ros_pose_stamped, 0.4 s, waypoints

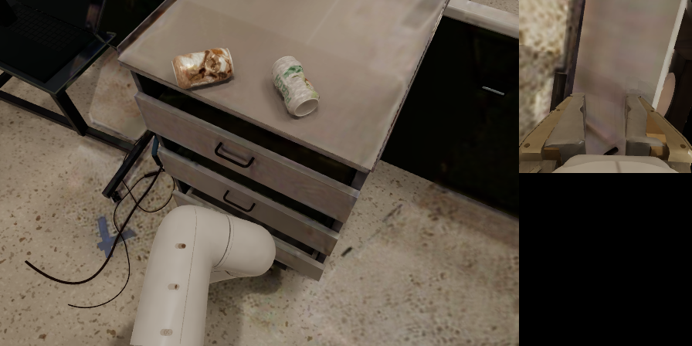R 634 129 139, 70 20 -68, 66 19 73, 39. Camera 279 -222 1330, 45 23 -86, 45 -89 0
pose: {position: {x: 0.6335, y: 0.1286, z: 0.1389}, orientation: {x: 0.552, y: 0.733, z: 0.319, w: 0.237}}
gripper: {position: 0.0393}

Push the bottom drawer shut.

pose: {position: {x: 0.6553, y: 0.1278, z: 0.1418}, orientation: {x: 0.552, y: 0.731, z: 0.321, w: 0.243}}
gripper: {position: 0.0402}
